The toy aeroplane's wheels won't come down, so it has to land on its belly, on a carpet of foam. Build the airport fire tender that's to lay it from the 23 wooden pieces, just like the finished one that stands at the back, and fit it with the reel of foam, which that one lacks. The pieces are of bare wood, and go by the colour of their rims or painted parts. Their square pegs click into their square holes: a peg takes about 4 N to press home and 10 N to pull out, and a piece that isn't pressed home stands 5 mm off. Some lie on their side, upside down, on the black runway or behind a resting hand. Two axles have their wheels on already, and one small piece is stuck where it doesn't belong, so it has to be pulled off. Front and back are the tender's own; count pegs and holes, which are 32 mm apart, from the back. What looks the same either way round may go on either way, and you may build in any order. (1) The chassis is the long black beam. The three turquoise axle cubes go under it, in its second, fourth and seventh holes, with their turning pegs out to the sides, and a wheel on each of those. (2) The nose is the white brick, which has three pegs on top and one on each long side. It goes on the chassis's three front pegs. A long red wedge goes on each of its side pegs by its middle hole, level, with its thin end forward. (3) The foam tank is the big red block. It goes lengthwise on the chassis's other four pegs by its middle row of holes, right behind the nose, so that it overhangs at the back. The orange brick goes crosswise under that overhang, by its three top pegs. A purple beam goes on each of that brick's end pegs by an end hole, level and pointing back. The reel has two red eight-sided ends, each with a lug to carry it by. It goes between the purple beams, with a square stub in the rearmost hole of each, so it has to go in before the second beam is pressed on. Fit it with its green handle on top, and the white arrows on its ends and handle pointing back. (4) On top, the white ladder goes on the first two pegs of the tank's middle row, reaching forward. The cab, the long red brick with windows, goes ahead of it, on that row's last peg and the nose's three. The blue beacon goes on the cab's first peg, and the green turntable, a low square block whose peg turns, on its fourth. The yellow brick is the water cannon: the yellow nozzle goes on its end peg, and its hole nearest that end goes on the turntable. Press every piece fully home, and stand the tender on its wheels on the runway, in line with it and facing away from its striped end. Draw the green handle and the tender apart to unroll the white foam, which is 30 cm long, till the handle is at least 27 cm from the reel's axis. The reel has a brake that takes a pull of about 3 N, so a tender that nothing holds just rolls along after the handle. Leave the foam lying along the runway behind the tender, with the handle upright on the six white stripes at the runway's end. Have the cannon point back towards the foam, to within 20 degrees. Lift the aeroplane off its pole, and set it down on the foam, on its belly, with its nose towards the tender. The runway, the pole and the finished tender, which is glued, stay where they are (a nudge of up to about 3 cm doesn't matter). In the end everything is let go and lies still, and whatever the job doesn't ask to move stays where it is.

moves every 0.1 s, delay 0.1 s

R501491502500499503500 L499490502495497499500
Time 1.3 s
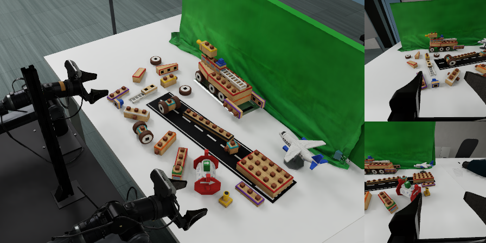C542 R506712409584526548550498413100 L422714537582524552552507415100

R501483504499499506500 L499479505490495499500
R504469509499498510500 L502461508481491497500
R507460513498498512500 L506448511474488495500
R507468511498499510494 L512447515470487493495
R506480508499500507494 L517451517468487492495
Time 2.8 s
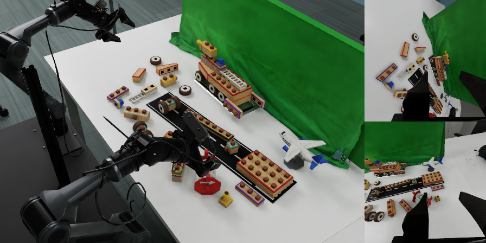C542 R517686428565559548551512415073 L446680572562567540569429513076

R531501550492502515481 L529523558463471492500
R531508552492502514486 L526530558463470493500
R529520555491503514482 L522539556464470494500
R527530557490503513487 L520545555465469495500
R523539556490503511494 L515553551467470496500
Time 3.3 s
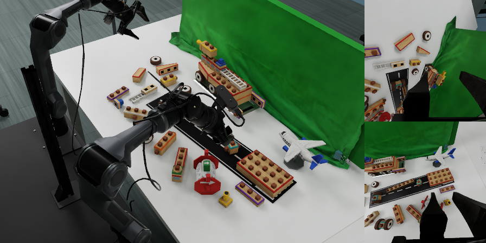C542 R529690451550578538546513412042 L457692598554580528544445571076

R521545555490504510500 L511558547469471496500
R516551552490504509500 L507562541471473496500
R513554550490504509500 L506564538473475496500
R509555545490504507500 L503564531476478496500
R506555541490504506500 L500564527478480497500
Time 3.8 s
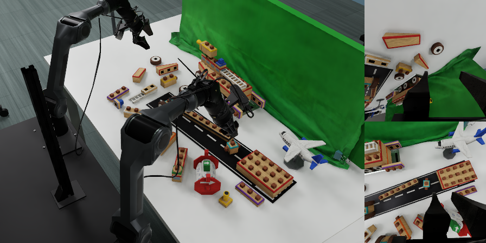C542 R536715476537590522540506408039 L460721618548587513505482598076

R503546531492504504500 L499553519483484497500
R502537522494503503500 L498541514486486497500
R502519511496502501500 L500522508492492498500
R503506504 L502507504496496498500
R503499501 L502500502498498498500
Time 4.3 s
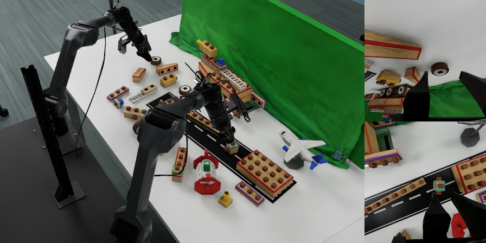C542 R535730485533594513537500407039 L459738623548588506489499599076

R503497500 L502498501
R503498500 L502499501
R502499499
hold
hold
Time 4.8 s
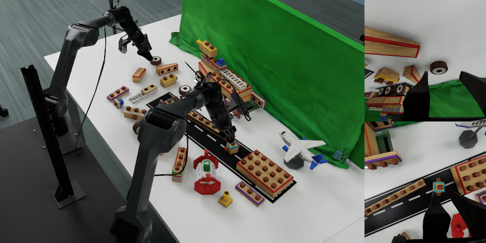C542 R536729485534593513537500407039 L459737624549587507487499599076

hold
hold
hold
hold
R505508501501500499500 L503504500500503500500
R511515503502501498500 L506508500500506500500
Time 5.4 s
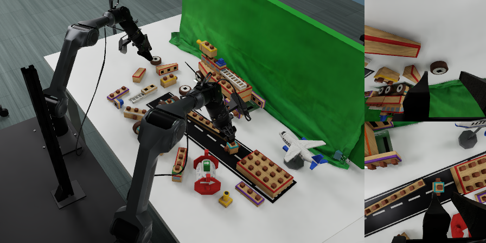C542 R536729485534593512537499407039 L460738624549587506487500599076

R509514503 L505507500501506500500
R509517502 L506509499501505500500
R509518501 L508510499501504500500
R509518501 L509511499501504500500
R507515500 L508509499501504500500
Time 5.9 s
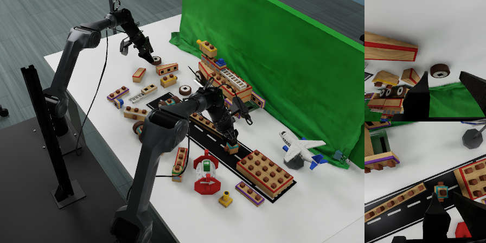C542 R539735486536593513536500407039 L461741625549587503491501600076

R505510499 L509508498501503500500
R503505499 L510507498
R502503499 L510507498
R502503498 L510507499
R502503498 L510507499
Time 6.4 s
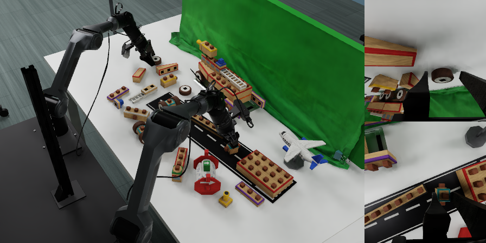C542 R540737487536593513536500407039 L462746624549587501493503600076

R502503499 L509505500
R502502499 L508503500
L507503500
R500501499500500500462 L506503500502501500460
R500501500499500500462 L505503500502501500460
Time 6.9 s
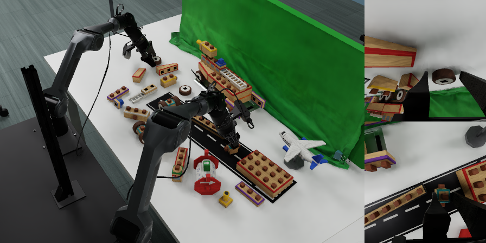C542 R540738486536592514536500407031 L463746624549587501493502600068

R500500500499500500478 L505503499501501500460
R500500500500500500489 L504503499501501500460
R500500500500500500489 L503502499501501500460
R500500500499500500489 L503502499501501500460
L501503499
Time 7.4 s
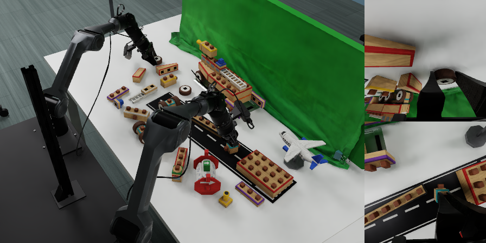C542 R540738486536592514536500407013 L465746625550587503494501600051

L500503499
L499502499
L499502499
L499502499
L499502499
L499502499
L499502499
L499502499
L499502499
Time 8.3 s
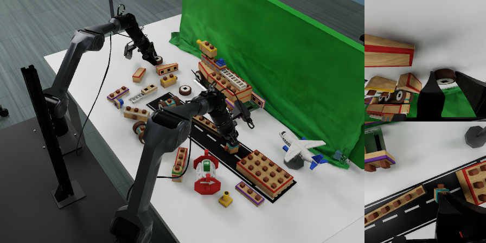C542 R541738486536592513536500407013 L465746625550587503494500600050

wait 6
R500490500 L500490499
R499480499 L500480499501499499490
R486468504501486499490 L514467485508512498490
R472458508503472497490 L528455472515525497490
R459451510505460493490 L541444460522538495490
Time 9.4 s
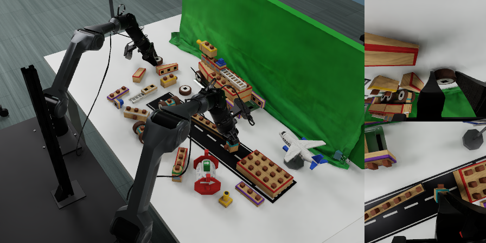C542 R539734486535593514542498409013 L466745622550587501500499600050

R451451511506453491490 L546438453526544494490
R448454509507451487490 L543438447526545493490
R448455506507451484490 L540441444526545492490
R449456500509453481490 L535442442526545491490
R450455497510454479490 L532443440526546490490
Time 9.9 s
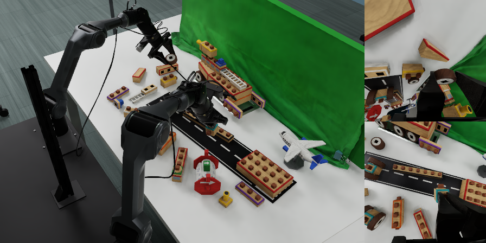C542 R519716488528587540588493453013 L484728601554584495556469577050

R451457492511456475490 L529443438527546489490
R452458489512458473490 L526443436527546488490
R454461483512461469490 L521444434527545487490
R456463480513463467490 L517444432527545486490
R462467477513467466490 L511448429528546484490
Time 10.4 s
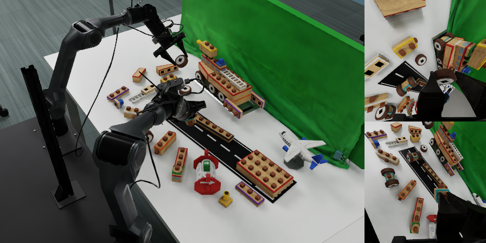C542 R499701482521572566592463511013 L495712574558580485582444513050

R466470475513470466490 L507451427528547483490
R475476478512478471490 L504456426528548482490
R481481481510484476490 L503460427529548480490
R490487490508492486490 L498464426529547478490
R497490495505497493490 L494467426528547476490
